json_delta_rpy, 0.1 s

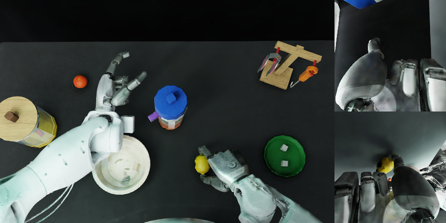R 305 -100 19, 13 30 -95, -99 2 -13, 58, tips -59 -58 201, -58 -131 201, -26 -72 102, -8 -80 92, 10 -87 83. L 568 89 153, 53 -84 8, 74 42 -53, 99, tips -59 43 194, -62 159 193, -23 77 100, -6 82 91, 13 89 80. Camera 243 18 951, 24 -1 -97, -3 -100 0

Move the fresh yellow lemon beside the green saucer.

{"right": {"grip": 0.16}}
